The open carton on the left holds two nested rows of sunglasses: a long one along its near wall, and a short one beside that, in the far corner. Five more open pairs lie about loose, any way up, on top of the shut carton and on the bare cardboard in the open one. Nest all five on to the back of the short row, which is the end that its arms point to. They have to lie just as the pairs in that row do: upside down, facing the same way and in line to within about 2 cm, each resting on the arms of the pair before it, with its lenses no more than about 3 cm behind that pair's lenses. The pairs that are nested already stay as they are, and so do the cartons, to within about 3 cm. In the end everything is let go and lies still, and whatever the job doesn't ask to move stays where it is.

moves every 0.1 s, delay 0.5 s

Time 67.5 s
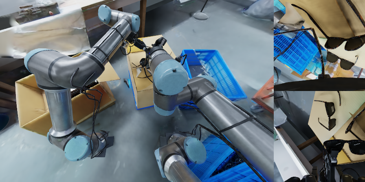C563 R521577352498542591451579463034 L521599374574530440541551575005

hold
hold
hold
hold
hold
hold
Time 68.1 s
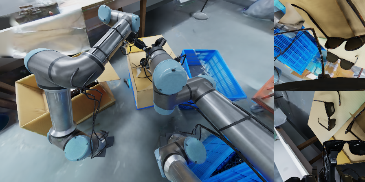C563 R521577352498542591451579463034 L521599374574530440541551575005

L496500501502500499496
L484499505506500498496
L466498510512500496496
L443497516520500494496
L420495521528499492496
L397495525536499491496
L375495526544500491496
L399496519536500493496
L385497517540501495496
L372497513545501497496
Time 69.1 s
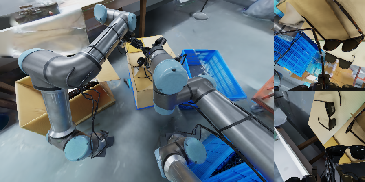C563 R521577352498542591451579463034 L514598377575533442543543580005

L395498509536501499496
L377497505542502501496
L363497499546503505496
L388498497537502505496
L372498491542503509496
